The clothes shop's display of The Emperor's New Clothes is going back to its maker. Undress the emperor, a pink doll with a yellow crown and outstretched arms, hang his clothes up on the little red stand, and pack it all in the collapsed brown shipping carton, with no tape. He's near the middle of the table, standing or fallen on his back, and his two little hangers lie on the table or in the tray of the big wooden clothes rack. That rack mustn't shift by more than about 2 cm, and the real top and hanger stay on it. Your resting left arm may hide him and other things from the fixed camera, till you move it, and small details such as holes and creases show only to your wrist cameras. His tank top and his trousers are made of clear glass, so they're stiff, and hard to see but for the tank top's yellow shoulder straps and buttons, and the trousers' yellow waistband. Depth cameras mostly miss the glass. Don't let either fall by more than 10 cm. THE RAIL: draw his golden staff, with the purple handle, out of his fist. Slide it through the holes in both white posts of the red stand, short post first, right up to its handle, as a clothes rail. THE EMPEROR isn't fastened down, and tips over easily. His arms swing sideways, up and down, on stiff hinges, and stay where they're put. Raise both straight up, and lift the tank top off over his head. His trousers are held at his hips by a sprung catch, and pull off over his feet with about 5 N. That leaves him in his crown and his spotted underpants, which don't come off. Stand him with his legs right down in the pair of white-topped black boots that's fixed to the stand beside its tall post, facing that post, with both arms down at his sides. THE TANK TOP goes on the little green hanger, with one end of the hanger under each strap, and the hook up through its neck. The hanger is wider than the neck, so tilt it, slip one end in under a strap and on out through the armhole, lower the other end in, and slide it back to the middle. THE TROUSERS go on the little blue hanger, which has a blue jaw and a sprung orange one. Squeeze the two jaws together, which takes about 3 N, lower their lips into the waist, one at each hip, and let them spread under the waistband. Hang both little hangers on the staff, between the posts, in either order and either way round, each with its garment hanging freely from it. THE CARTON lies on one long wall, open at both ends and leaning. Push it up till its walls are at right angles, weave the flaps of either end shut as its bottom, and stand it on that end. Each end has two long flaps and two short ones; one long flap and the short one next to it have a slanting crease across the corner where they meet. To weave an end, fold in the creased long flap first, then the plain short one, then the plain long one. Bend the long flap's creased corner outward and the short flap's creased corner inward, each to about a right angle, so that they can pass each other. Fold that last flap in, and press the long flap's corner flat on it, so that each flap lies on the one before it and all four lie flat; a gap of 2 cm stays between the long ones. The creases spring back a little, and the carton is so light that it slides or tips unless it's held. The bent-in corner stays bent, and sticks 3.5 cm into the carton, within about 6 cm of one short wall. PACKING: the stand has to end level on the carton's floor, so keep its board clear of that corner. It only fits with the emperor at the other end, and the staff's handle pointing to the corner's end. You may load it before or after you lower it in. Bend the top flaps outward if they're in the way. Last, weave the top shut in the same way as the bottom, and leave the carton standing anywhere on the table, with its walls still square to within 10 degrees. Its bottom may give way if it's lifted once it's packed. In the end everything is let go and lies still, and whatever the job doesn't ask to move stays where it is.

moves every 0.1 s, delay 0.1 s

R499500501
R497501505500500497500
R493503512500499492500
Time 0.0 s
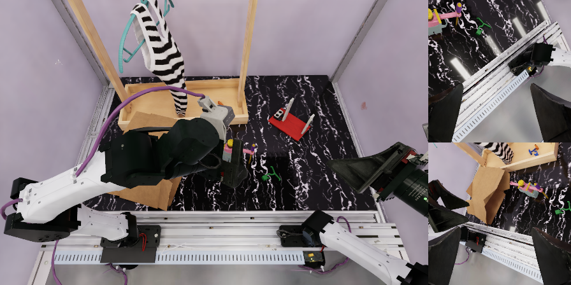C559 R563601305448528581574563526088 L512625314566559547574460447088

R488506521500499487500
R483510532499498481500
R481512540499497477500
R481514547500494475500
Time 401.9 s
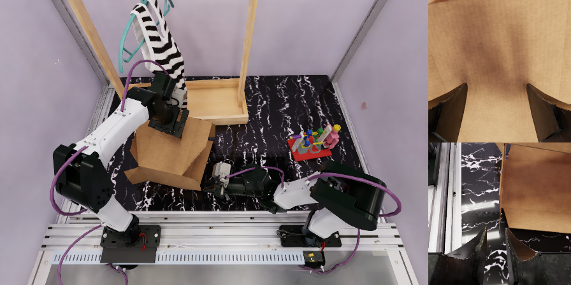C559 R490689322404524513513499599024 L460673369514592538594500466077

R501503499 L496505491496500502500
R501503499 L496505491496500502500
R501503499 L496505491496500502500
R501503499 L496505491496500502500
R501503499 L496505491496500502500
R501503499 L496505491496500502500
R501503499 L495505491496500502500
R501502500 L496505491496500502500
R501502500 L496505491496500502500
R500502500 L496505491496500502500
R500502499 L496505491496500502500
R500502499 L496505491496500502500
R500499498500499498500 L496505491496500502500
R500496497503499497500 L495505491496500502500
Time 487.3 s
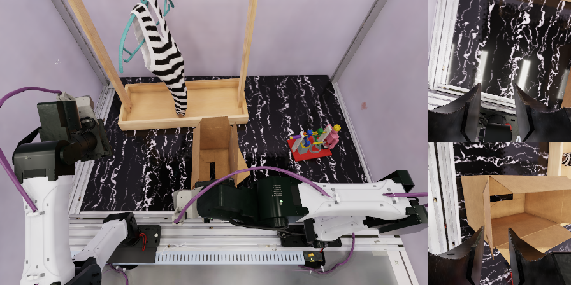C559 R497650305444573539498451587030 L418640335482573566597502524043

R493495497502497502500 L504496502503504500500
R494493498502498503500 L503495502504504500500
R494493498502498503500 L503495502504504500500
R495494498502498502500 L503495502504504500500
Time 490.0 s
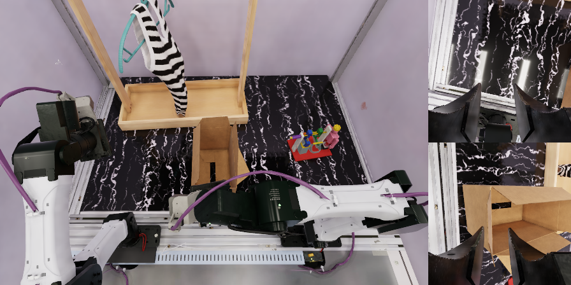C559 R494649303440570539496448586030 L418640335483573566597502523043

R499523510504502501500 L503495502504503500500
R498516512503502502500 L503495502504503500500
R498512512502502502500 L503495502504503500500
R500512513502502501500 L503495502504503500500
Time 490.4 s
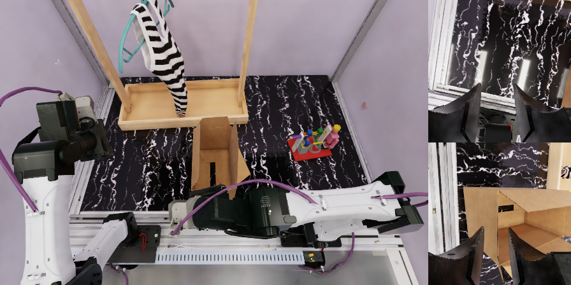C559 R492656303440569540495447584030 L418640335483573566597502523043

R502513513 L503495502503503500500
R502515512 L503495502504503500500
R503513509 L503496502503503501500
R503514509 L502496502503502501500
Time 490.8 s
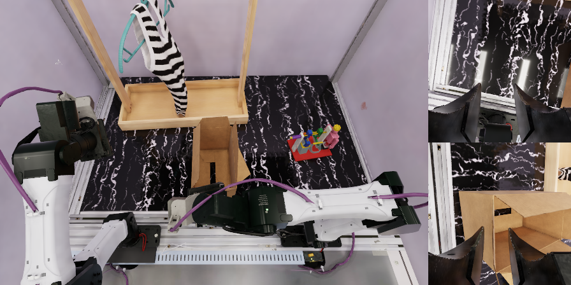C559 R491657306438567542497445584030 L419640335484573566597502522043

R503516508 L502496502503502501500
R504517508 L501496502503502500500
R505517506499501497500 L501496502503502500500
R505515504499501497500 L501496502503502500500
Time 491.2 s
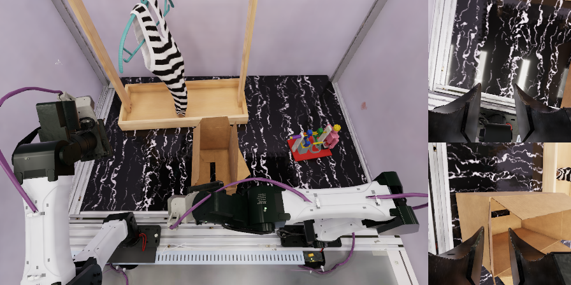C559 R490658307438566543498444583030 L419640335484573567598502522043

R505514504499501497500 L502496502503502501500
R505514504499501497500 L502496502503502501500
R506514504499501496500 L501496502503501501500
R506514504499501496500 L501496502503501500500
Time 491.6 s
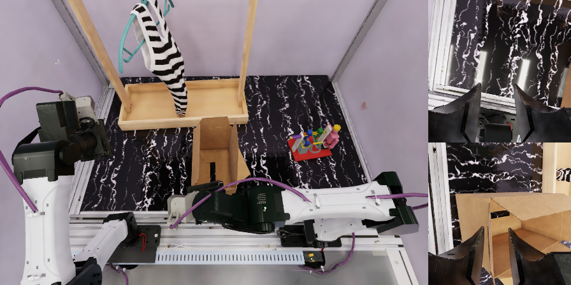C559 R490658307437565543499445583030 L419640335484573567598502522043

R506514504499501496500 L501496502503501500500
R506514503499501496500 L501496502503501500500
R506514503499501496500 L501496502503501500500
R506514503499501496500 L501496502503501501500
R505512502499501497500 L501496502503501501500
R505511502499500497500 L501496502503501500500
R505511502 L501496502503501500500
R505511502 L501496502503501500500
